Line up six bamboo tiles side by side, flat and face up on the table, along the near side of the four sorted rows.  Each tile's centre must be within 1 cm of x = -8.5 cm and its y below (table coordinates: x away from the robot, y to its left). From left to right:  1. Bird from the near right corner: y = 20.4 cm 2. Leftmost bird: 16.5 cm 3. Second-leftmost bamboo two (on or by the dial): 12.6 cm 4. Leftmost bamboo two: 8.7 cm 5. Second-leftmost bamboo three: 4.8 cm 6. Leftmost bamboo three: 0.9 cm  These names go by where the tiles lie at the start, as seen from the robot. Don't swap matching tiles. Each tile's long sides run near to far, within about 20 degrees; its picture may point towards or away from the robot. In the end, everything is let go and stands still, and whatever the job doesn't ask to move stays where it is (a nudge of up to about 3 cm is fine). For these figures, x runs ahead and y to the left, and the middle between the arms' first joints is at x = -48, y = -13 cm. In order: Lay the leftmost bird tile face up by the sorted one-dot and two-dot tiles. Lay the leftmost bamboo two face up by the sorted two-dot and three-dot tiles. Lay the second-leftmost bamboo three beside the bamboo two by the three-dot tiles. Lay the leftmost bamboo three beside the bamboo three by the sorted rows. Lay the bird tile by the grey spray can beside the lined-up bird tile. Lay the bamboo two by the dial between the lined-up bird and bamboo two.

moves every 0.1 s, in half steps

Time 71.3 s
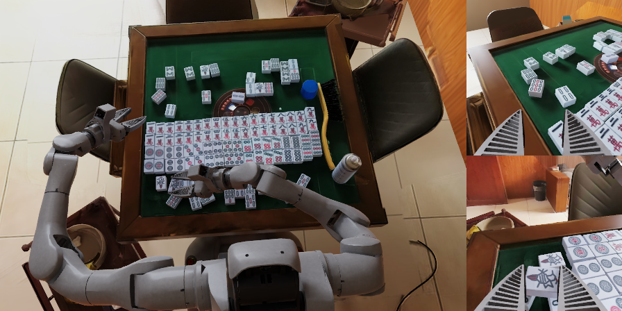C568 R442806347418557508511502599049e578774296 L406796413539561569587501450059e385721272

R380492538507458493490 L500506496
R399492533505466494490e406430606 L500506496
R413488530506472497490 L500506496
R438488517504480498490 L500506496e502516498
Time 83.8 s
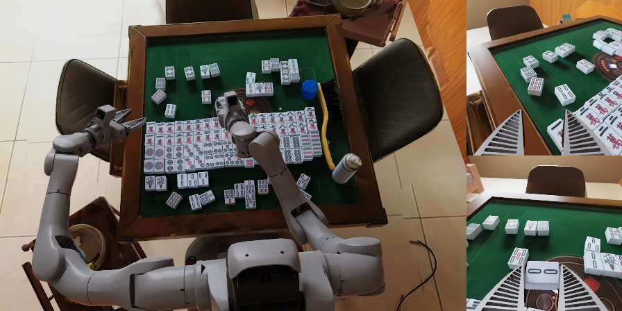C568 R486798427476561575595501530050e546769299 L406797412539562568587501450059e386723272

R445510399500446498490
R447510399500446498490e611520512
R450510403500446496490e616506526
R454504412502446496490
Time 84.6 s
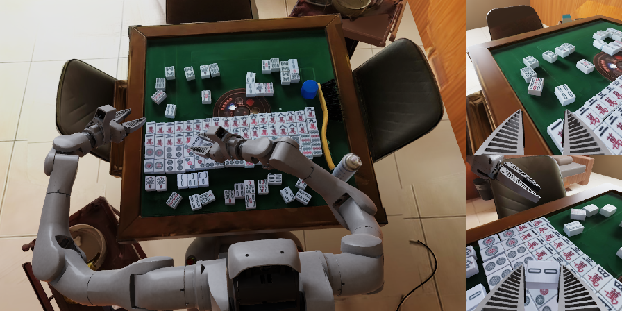C568 R461801386431562537549502587050e580768308 L406797412539562568587501450059e386723272

R449502423504448500490e547450556
R448508427504450498490
R441512420504448500490
R442516425504452502490
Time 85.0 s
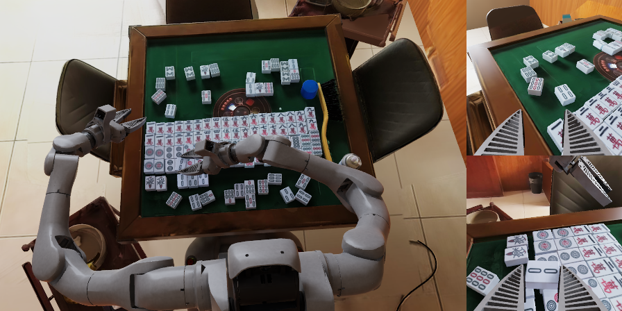C568 R448805364422562504507502600050e585759319 L406797412539562568587501450059e386723272

R444518431504458502490
R458512450504470500490
R471506467502480500490
R485504487502490500490
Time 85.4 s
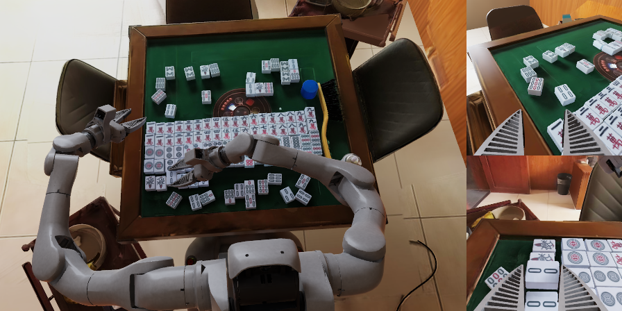C568 R440807354422562490488501599050e580756323 L406797412539562568587501450059e386723272

R494502497
hold
hold
R500504500
hold
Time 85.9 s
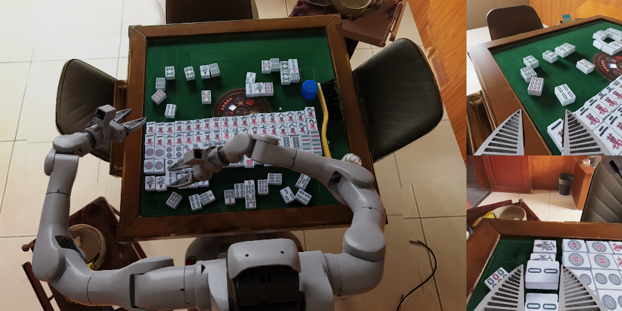C568 R440807354422562489487500599050e580756323 L406797412539562568587501450059e386723272

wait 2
R498506500
R498510498
R498512498500502500490
R498512498
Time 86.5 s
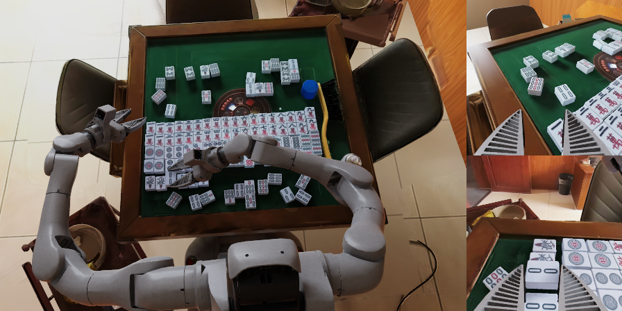C568 R440808354422562490487500599050e580756323 L406797412539562568587501450059e386723272

R498512498
R500514498
R500514500
R500516500
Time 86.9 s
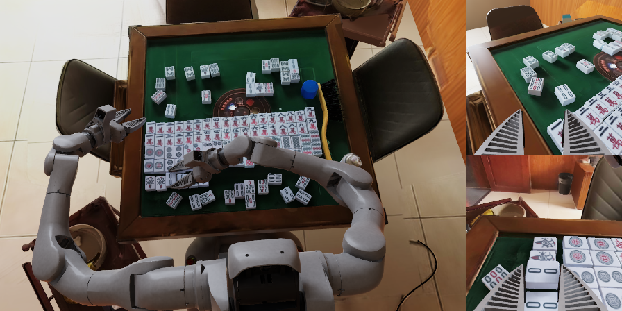C568 R439810354422562490487500599050e579757322 L406797412539562568587501450059e386723272

R500514500
R500514498
R500514498
R500516498
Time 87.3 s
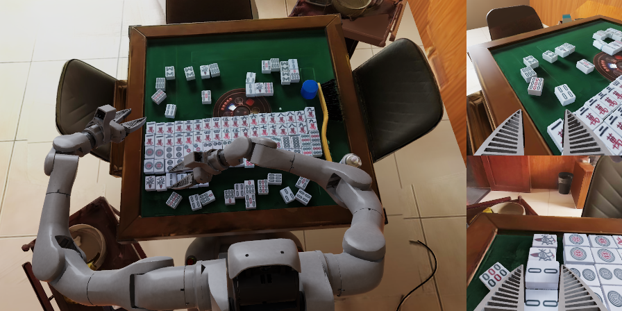C568 R439812354422562490487500599050e579758321 L406797412539562568587501450059e386723272

R500512498
R500512498
R500514500
R500514498
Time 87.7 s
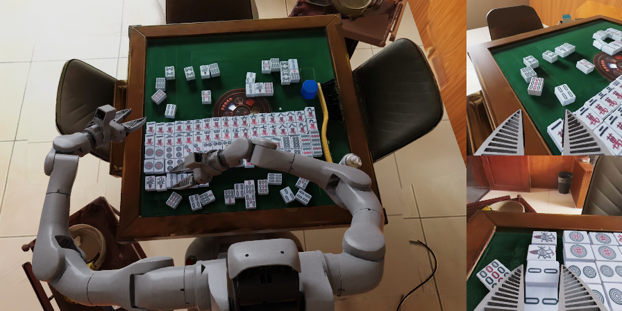C568 R440815354422562490487500599050e579758321 L406797412539562568587501450059e386723272

R500512498
R500508498
R500506498
R498504496
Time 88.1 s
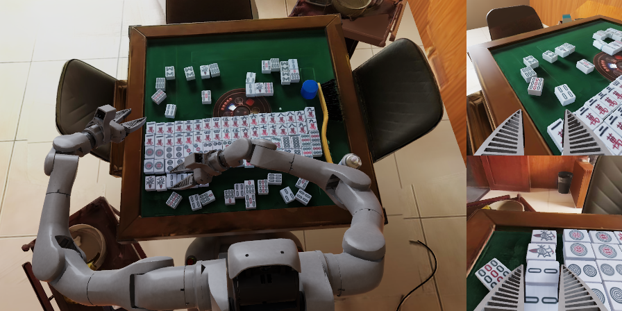C568 R439815354422562490488500599050e579759321 L406797412539562568587501450059e386723272

R500504496
hold
hold
hold
R500502500500500500514
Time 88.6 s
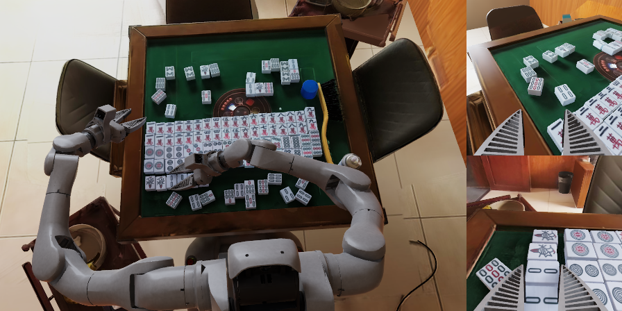C568 R439816354422562490487500599051e579759320 L406797412539562568587501450059e386723272

R500502500500500500509
R500502500500500500506
hold
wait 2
R500488500
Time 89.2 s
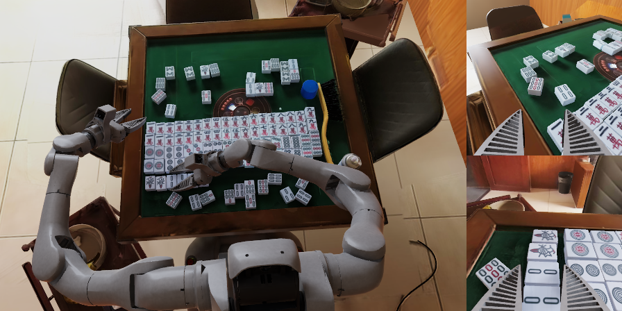C568 R439816353422562490487500599058e579758321 L406797412539562568587501450059e386723272

R500478500
R504448502
R508422505500502500500
R541406508500508500500
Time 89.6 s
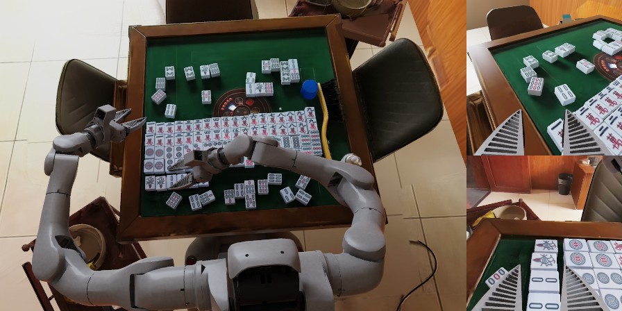C568 R441805353422561491488500599058e582756322 L406797412539562568587501450059e386723272

R576404507500514498500
R610428506500518496500
R626452501500520496500
R639482500498522496500
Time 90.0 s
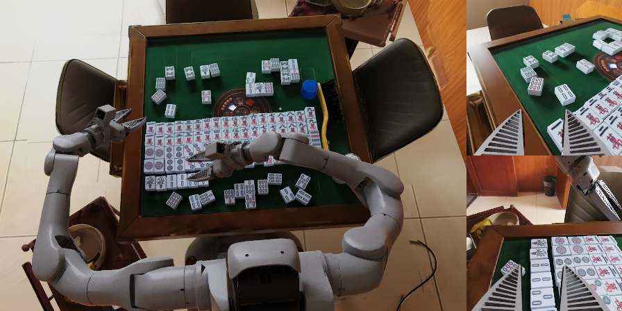C568 R458789355421561500500499600058e596753320 L406797412539562568587501450059e386723272

R645502499499522494500
R633516498497520494500e599484420
R617516496496518496500e587476421
R579516487496512498500
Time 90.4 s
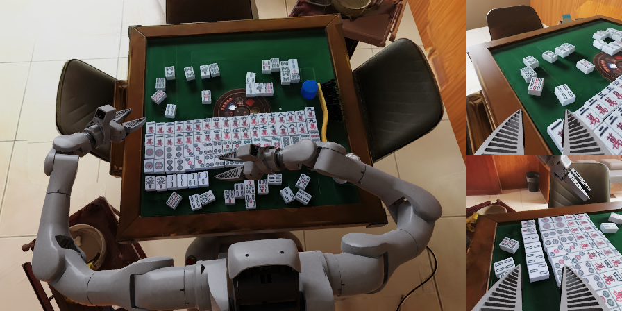C568 R486789357424563512515499599058e617749305 L406797412539562568587501450059e386723272

R551512488498508496500
R523504494
R506500497
hold
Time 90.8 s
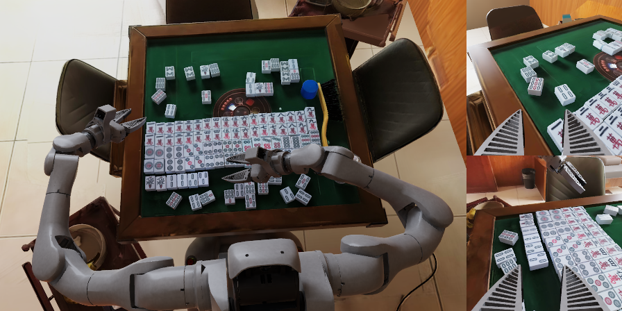C568 R490790356425565514518500598058e621746301 L406797412539562568587501450059e386723272

hold
hold
hold
hold
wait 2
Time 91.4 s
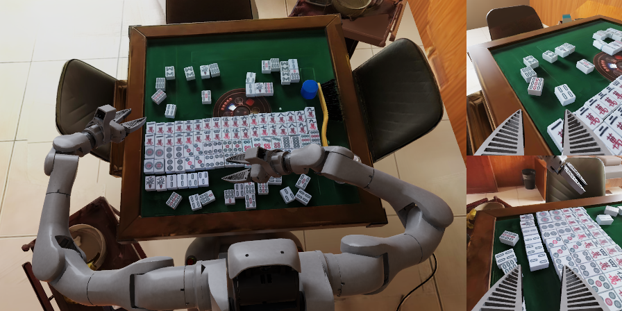C568 R490790356425564514518500598058e621746301 L406797412539562568587501450059e386723272

hold
hold
hold
hold
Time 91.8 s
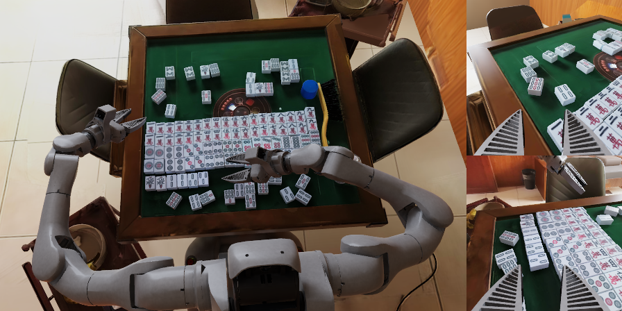C568 R490790356425564514518500598058e621746301 L406797412539562568587501450059e386723272

hold
hold
hold
hold
